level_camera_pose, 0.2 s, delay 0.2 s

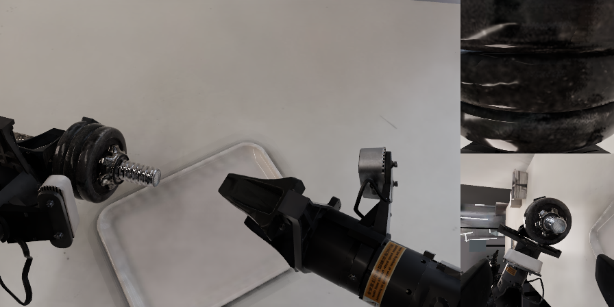R 19 452 192, -81 25 54, 30 95 1, 80. L -215 535 304, 35 37 86, -1 92 -39, 23. Camera 647, 0 88 48, 100 0 0
R505613298419525554530595501080 L446634326535537586499592461023

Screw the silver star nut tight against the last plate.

R520613298433525570530595494080 L447629338530522593491598480000
